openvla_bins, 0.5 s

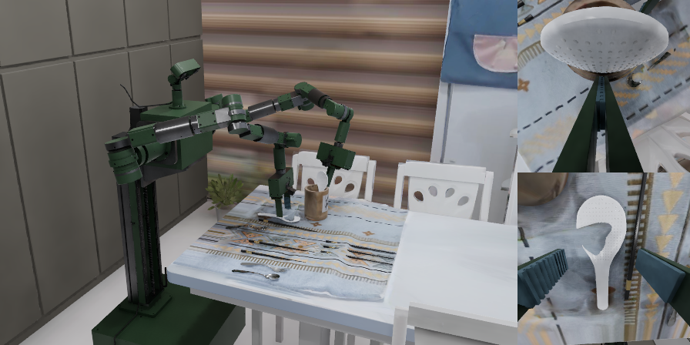R 98 145 1962, 9 95 29, -40 30 -86, 80. L 271 43 1992, -27 96 11, -61 -26 75, 0. Camera 851, 0 -94 -34

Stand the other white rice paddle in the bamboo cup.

144 134 123 128 127 130 210 128 128 128 128 128 128 0
